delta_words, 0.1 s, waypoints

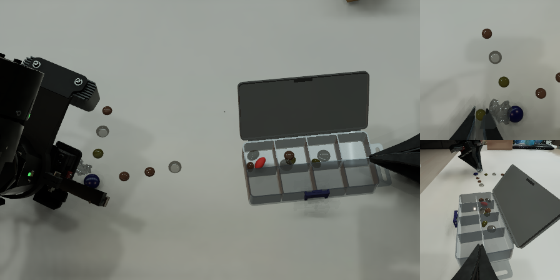R 180 665 351, -97 22 7, 8 1 100, 0. L -153 682 348, 21 88 42, 90 0 -44, 10. Camera 695, 0 87 49, 100 0 0

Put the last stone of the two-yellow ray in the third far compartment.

R right 2 down 12 near 3 ccw 1 tipright 4 L right 25 up 41 near 1 tipaway 0 close 4
